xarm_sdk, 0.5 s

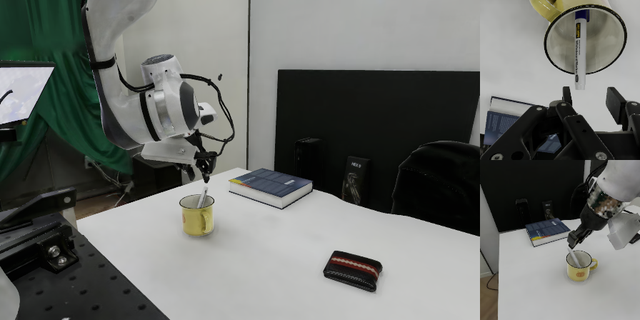R 547 376 151, 41 17 -89, -39 92 0, 42. Camera 46 -265 441, 69 67 -28, 69 -72 0
arm.set_servo_cartesian([547.4, 375.7, 151.4, -179.8, 26.5, -156.6])
arm.set_gripper_position(408)

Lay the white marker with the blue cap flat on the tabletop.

arm.set_servo_cartesian([556.2, 378.2, 135.9, -180.1, 27.0, -158.2])
arm.set_gripper_position(404)
